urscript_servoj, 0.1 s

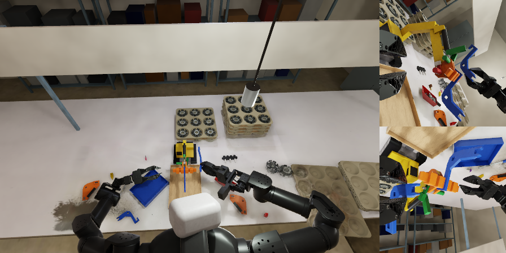R joints -88 -81 104 -135 9 3 6, 449 -80 291, 57 75 -34, 29 20 94, 24. L joints -32 54 -53 -66 41 -51 -51, 479 180 192, 28 -96 -7, -85 -21 -48, 25. Camera -57 16 1258, 64 -3 -77, -5 -100 0
servoj([-1.5404, -1.4109, 1.8223, -2.3506, 0.1561, 0.0605, 0.1004]) # right
rq_move(189) # right
servoj([-0.5532, 0.9469, -0.9212, -1.1551, 0.7211, -0.8892, -0.8948]) # left
rq_move(186) # left

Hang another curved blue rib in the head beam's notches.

servoj([-1.5428, -1.3912, 1.8002, -2.3614, 0.1213, 0.0507, 0.0720]) # right
rq_move(255) # right
